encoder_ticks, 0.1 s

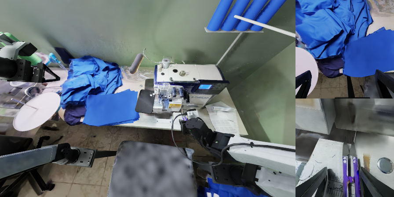R joints 54 90 23 14 26 31, 241 -196 14, 67 18 -72, 24 -97 -1, 50. L joints 13 77 97 -83 6 11, 278 447 314, 46 1 -89, 1 -100 0, 98. Camera 62 -3 566, 50 8 -86, 9 -100 -4
2659,3074,2313,2203,2343,2403,50,2196,2926,3156,1103,2112,2175,98

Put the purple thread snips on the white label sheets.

2652,3088,2287,2214,2328,2389,45,2196,2926,3156,1103,2112,2175,98
